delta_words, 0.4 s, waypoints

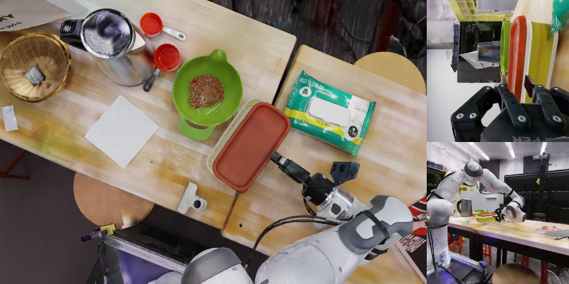R 159 906 1, -79 3 61, 3 100 -2, 36. Camera 991, 0 100 4, 100 0 0

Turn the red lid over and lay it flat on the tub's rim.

R right 22 down 7 near 27 tipnear 1 ccw 2 tipright 2 open 1
